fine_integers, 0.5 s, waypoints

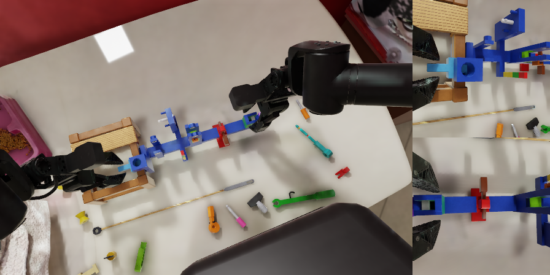R 379 -175 100, 1 27 -96, 100 -2 1, 43. L 353 206 133, 1 -49 -87, -100 2 -2, 26. Camera 168 29 942, 23 -8 -97, -33 -94 0
37908,-17547,9957,-21040,-20609,-2953,4305,35254,20625,13308,19081,-19651,5260,2636

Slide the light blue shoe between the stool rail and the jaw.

37948,-18571,15004,-21030,-20619,-3012,4370,35493,23153,17844,19099,-19651,5263,2710
